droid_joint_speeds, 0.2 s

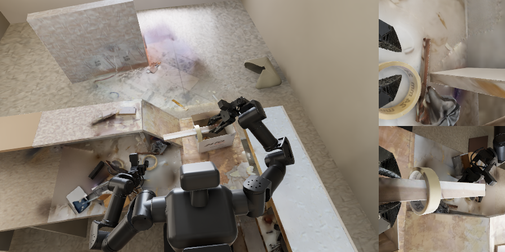R joints -59 -45 31 -110 -14 51 94, 447 -115 339, -8 70 -71, 99 11 0, 38. L joints 26 43 16 -132 66 51 30, 410 339 55, 71 0 -70, 0 -100 0, 40. Camera -184 34 1356, 55 -3 -84, -9 -100 -3

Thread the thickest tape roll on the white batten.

[0.00, 0.00, 0.00, 0.00, 0.00, 0.00, 0.00, 1.00, -0.15, -0.01, -0.28, 0.27, -0.25, -0.18, -0.14, 0.58]
